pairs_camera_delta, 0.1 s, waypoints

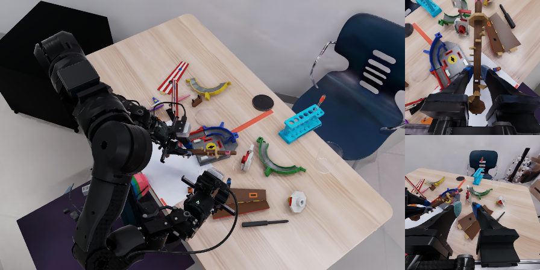R 60 114 1001, 54 -48 70, 82 50 -28, 21. L -38 51 1161, 74 50 46, -21 82 -54, 14. Camera 1094, 1 -57 -82

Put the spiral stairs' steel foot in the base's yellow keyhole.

R: position x=-5 y=-11 z=+2 rotation rx=-0.3 ry=-3.6 rz=-0.3 grip=+7 | L: position x=-11 y=-9 z=+2 rotation rx=-0.7 ry=-0.4 rz=+0.4 grip=-14
